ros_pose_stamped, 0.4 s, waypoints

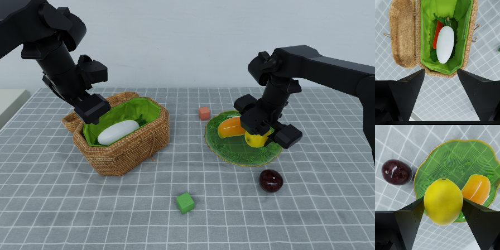R 432 -189 90, 5 4 -100, 83 55 7, 60. L 423 267 192, 16 -1 -99, -68 -73 -10, 66. Camera 19 21 532, 73 -1 -69, -2 -100 0
right_pose: {position: {x: 0.4320, y: -0.1894, z: 0.0904}, orientation: {x: 0.472, y: 0.881, z: 0.030, w: 0.014}}
right_gripper: {position: 0.0605}
left_pose: {position: {x: 0.4230, y: 0.2666, z: 0.1921}, orientation: {x: -0.927, y: 0.367, z: -0.077, w: 0.023}}
left_gripper: {position: 0.0660}

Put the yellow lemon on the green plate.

right_pose: {position: {x: 0.4415, y: -0.1323, z: 0.0577}, orientation: {x: 0.401, y: 0.915, z: 0.036, w: 0.018}}
right_gripper: {position: 0.0539}
left_pose: {position: {x: 0.4230, y: 0.2668, z: 0.1923}, orientation: {x: -0.927, y: 0.367, z: -0.077, w: 0.023}}
left_gripper: {position: 0.0666}
